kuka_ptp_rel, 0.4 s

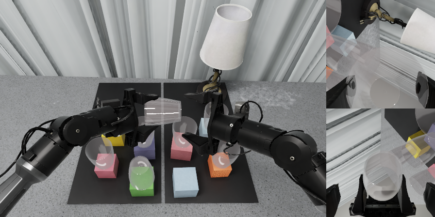R joints 25 70 -75 31 40 82, 290 -58 288, 59 72 -37, -52 -1 -85, 99. L joints -30 79 -77 -35 31 -78, 320 35 268, 62 -69 -38, 52 1 85, 74. Camera -22 4 699, 63 1 -77, 1 -100 0

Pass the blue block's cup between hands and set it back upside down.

R: PTP_REL {A1 2.33, A2 4.68, A3 -1.03, A4 -0.10, A5 -4.21, A6 -0.15}
R: GRIP(89.0)
L: PTP_REL {A1 -0.12, A2 -0.06, A3 0.10, A4 0.04, A5 -0.19, A6 -0.16}
L: GRIP(66.8)
